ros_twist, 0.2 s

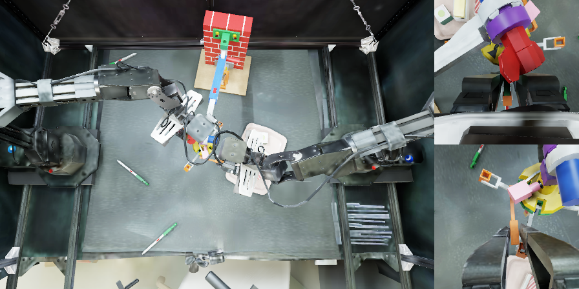R -53 -29 214, 17 70 -69, 97 -24 0, 8. L 24 53 197, -26 -27 -93, -79 61 4, 7. Camera -165 -10 877, 23 -1 -97, -1 -100 1

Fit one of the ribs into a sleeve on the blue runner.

right_twist: {linear: {x: 0.000, y: 0.000, z: 0.000}, angular: {x: 0.00, y: 0.00, z: 0.00}}
right_gripper: {position: 0.000}
left_twist: {linear: {x: 0.001, y: 0.003, z: -0.003}, angular: {x: 0.02, y: -0.01, z: -0.01}}
left_gripper: {position: 0.022}
